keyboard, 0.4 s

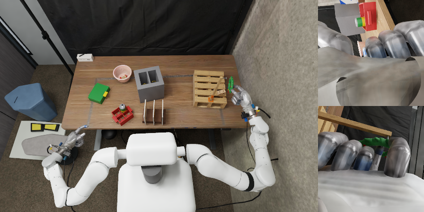R 444 998 641, -88 -28 39, -22 -48 -85, 13, tips -44 -158 215, -46 -193 218, -19 -163 137, 2 -167 131, 22 -172 125. L -511 1220 439, 96 -7 27, -17 65 74, 91, tips -54 115 214, -58 225 215, -11 152 136, 10 155 132, 31 158 127. Camera 1350, -1 89 46, 100 1 0

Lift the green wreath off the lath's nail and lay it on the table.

R> a14 f27 s32 e2 l7 x13
